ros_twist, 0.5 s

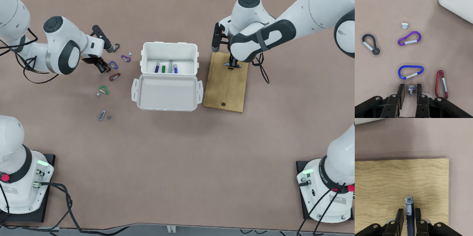R 475 -223 23, -1 0 -100, 99 -17 -1, 22. L 448 304 17, 17 -26 -95, -83 -56 1, 23. Camera -271 -11 1123, 41 1 -91, 3 -100 1

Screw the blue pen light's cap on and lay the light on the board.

right_twist: {linear: {x: -0.002, y: 0.025, z: 0.089}, angular: {x: -0.01, y: 0.00, z: -0.13}}
right_gripper: {position: 0.022}
left_twist: {linear: {x: 0.000, y: 0.001, z: 0.000}, angular: {x: 0.00, y: 0.00, z: 0.00}}
left_gripper: {position: 0.023}
